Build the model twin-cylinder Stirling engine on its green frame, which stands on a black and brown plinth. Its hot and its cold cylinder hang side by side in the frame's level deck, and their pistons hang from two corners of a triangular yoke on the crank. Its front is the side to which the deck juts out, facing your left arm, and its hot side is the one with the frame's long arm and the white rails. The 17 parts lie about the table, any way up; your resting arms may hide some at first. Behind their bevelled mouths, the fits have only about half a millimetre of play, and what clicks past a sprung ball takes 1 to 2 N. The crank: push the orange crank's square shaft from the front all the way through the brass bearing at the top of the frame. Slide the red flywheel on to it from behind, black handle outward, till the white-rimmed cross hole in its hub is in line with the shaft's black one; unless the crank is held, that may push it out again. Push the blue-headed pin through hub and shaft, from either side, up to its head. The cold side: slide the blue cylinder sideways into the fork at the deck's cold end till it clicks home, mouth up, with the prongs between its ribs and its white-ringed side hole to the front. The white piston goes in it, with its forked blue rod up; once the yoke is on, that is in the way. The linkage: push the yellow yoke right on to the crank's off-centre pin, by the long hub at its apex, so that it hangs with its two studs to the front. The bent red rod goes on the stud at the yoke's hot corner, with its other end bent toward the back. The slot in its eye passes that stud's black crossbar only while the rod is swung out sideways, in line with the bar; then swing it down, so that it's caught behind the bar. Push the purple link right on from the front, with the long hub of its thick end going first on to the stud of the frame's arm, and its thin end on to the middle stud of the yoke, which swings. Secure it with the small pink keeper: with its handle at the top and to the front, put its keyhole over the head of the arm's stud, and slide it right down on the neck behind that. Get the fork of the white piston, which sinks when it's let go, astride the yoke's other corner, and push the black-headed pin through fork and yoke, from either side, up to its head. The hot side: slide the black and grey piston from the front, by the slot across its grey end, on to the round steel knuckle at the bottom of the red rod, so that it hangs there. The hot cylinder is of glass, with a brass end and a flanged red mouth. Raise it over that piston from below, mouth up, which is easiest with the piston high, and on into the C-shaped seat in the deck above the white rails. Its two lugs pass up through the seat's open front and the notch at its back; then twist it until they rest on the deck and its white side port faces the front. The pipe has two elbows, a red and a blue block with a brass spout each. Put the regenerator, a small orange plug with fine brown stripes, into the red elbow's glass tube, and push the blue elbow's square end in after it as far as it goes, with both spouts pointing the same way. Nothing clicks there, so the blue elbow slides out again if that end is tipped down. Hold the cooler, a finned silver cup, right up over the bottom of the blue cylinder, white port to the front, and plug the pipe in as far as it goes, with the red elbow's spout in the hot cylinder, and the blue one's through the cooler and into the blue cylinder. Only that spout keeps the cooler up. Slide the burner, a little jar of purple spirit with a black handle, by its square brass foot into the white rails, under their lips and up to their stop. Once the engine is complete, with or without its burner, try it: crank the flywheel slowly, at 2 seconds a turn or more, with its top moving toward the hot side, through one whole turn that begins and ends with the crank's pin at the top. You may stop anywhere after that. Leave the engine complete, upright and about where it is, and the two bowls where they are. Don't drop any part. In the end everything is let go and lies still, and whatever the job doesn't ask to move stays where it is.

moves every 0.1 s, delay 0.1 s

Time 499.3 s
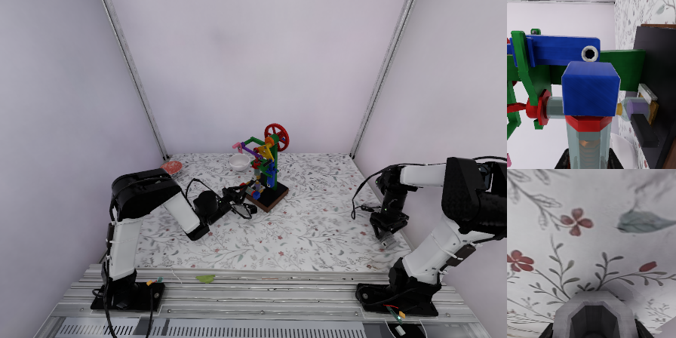C540 R618663341508596475595501531052 L491637382568502574503600495024

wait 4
R500491499
R499482500
R490478511505498503490
R481474524511496506490
R481475529513496507490
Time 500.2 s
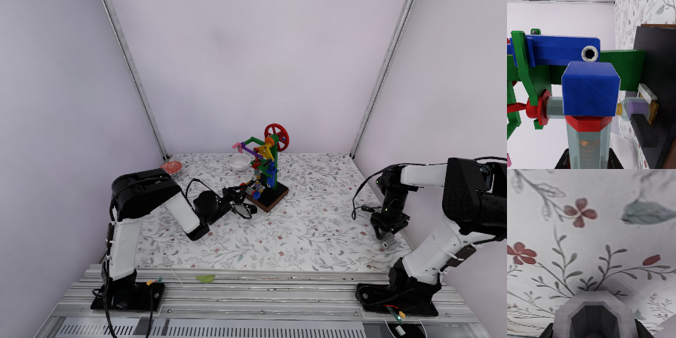C540 R618662340507596474595501532052 L491637382568502574503600495024

R472477536516495510490
R465479538518495511490
R464481538518495511490
R459481541521496512490
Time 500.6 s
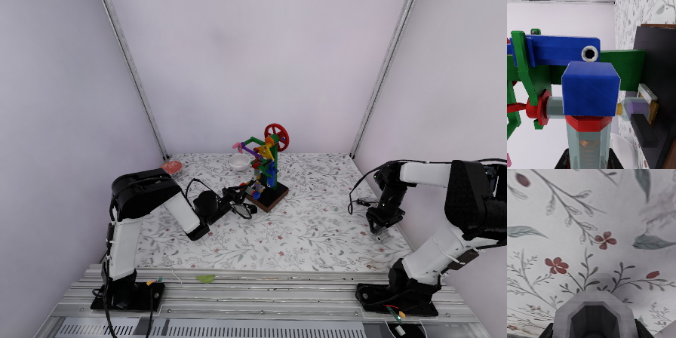C540 R612659345502599483593504536052 L491637382568502574503600495024

R457482542522497513490
R456483541522497513490
R452484538522497514490
R449487534521498514490
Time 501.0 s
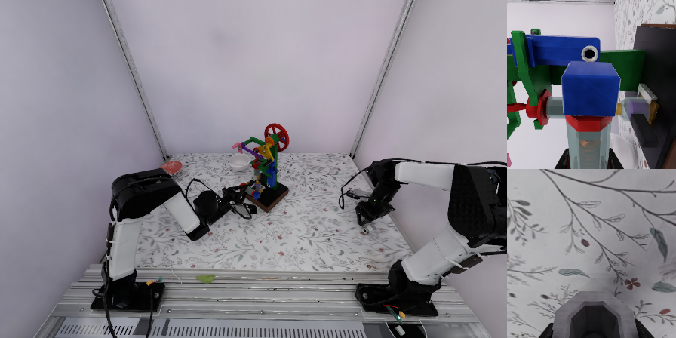C540 R602657353494600498590506543052 L491637382568502574503600495024

R449488530520498514490
R446487531521498515490
R446486532522498516490
R447485532522498516490
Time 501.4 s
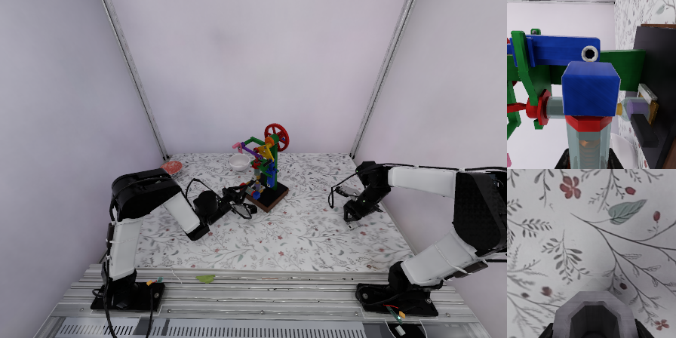C540 R589657358486598511588508548052 L491637382568502574503600495024

R446483531522498516490
R446482531522498516490
R448481530521498515490
R452480528520498515490
